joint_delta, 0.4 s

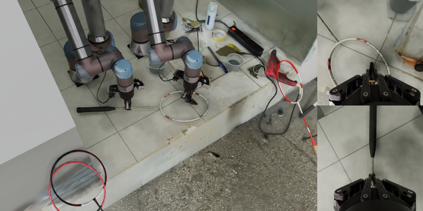R joints 85 -90 139 -139 -90 -65, 365 -101 28, -1 0 -100, -87 49 1, 7. L joints 73 -76 122 -135 -90 -40, 493 190 32, 0 0 -100, -40 91 0, 21. Camera 1152 -429 1223, -48 32 -82, 55 84 0

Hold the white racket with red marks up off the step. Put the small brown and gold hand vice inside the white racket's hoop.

R500430459609500500493 L491417448635501672479
